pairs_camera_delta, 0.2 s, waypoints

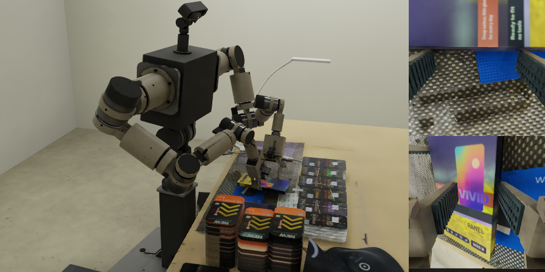R 223 184 1859, 24 58 77, -34 80 -49, 40. L 265 178 1950, -18 98 -8, -91 -14 39, 74. Base. Camera 871, 0 -94 -34

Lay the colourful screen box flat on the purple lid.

R: position x=-22 y=+21 z=-57 rotation rx=-7.4 ry=-3.6 rz=+1.5 grip=-2 | L: position x=-28 y=+22 z=-58 rotation rx=-8.1 ry=-4.0 rz=+2.5 grip=+1 | base forward=+0 left=+0 turn_left=+0.0
